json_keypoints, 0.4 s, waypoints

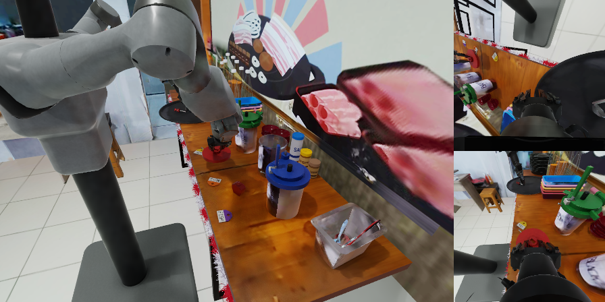R 461 20 88, 3 64 -77, 100 -5 1, 32. L 429 496 87, 33 -35 -87, -25 86 -45, 30. Camera 266 -771 590, 25 81 -53, 96 -29 -1
{"right": {"points": [456.5, -56.5, 180.3, 434.6, 21.6, 88.1, 486.5, 19.2, 88.4]}, "left": {"points": [389.3, 538.6, 192.1, 423.0, 517.6, 76.1, 435.7, 474.5, 98.5]}}

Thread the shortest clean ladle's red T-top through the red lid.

{"right": {"points": [456.3, -56.4, 180.3, 450.1, 21.0, 88.2, 470.3, 20.1, 88.3]}, "left": {"points": [405.8, 604.4, 202.2, 426.2, 600.8, 81.5, 423.7, 553.6, 92.3]}}
